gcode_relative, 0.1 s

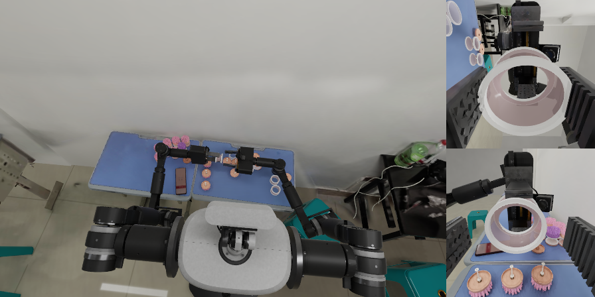R 482 48 210, 4 100 0, 100 -4 0, 70. L 485 96 206, -3 -100 -1, -1 -1 100, 48. Camera -91 36 1301, 50 3 -87, 8 -100 1

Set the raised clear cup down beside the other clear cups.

T1 G91 G1 X-1.5 Y5.9 Z-1.0 A-0.2 B-0.1 C0.3 S70.4
T2 G91 G1 X-1.6 Y-5.8 Z3.4 A-0.5 B-0.1 C-0.2 S43.7
